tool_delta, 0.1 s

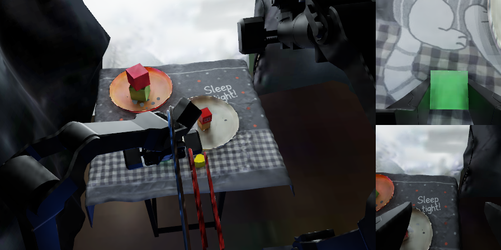R 171 374 535, -12 58 80, 99 -1 16, 70. L -76 687 452, -11 89 45, 97 0 25, 26. Camera 710, -1 78 62, 100 1 0

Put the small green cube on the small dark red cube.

R500500500500500500499 L509502483498500503491
